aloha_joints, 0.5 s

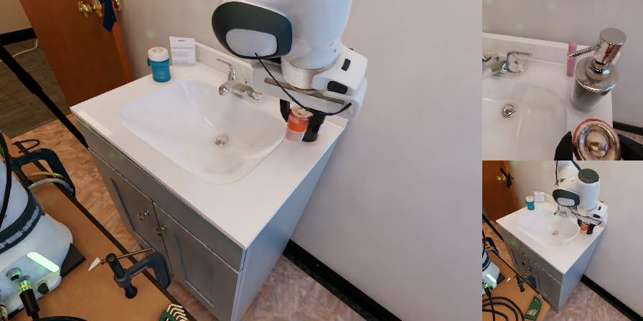R joints -15 6 -12 -136 44 159 -31, 500 -257 98, 42 10 -90, 22 -97 0, 47. Camera 37 -415 432, 59 38 -71, 60 -80 7
[-0.269, 0.100, -0.207, -2.377, 0.772, 2.767, -0.534, 0.59]

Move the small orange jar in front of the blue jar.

[-0.222, 0.042, -0.185, -2.454, 0.764, 2.813, -0.483, 0.02]
